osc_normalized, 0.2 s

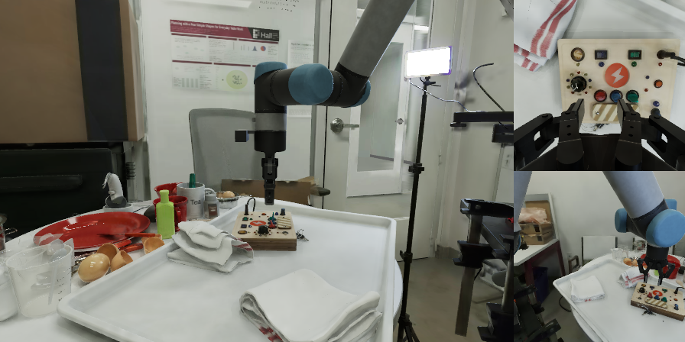R 526 -172 115, 0 1 -100, 36 -93 -1, 40. Camera 270 493 296, 39 -90 -17, -92 -40 0

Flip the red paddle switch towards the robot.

[0.026, 0.016, -0.047, -0.001, 0.002, -0.001, 1.00]
